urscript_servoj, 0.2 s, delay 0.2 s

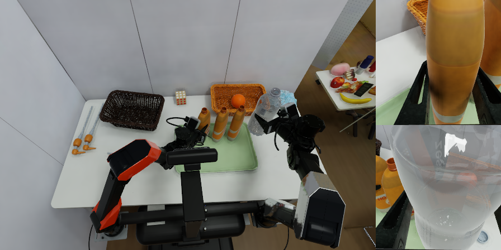R joints -16 71 -38 -23 41 -7, 313 -306 260, 90 42 -15, 42 -91 0, 73. L joints -55 122 -58 -58 18 0, 362 -76 127, 80 -57 -17, -58 -81 0, 37. Camera -131 -7 863, 56 0 -83, -4 -100 -2
servoj([-0.2712, 1.2331, -0.6699, -0.3977, 0.7111, -0.1179]) # right
rq_move(57) # right
servoj([-0.9545, 2.1302, -1.0148, -1.0133, 0.3163, -0.0053]) # left
rq_move(155) # left

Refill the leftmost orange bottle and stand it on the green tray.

servoj([-0.1796, 1.1597, -0.5168, -0.4754, 0.6802, -0.1154]) # right
rq_move(167) # right
servoj([-0.9626, 2.1024, -0.9752, -1.0197, 0.3269, -0.0073]) # left
rq_move(77) # left
